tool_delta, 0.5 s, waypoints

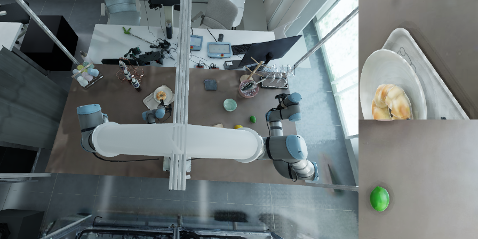R 865 1329 502, 14 99 1, 98 -14 13, 88. L -158 1534 669, -1 76 65, 1 65 -76, 41. Camera 1583, 1 95 31, 100 -1 0

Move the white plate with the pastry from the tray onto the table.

L502501524500500499477
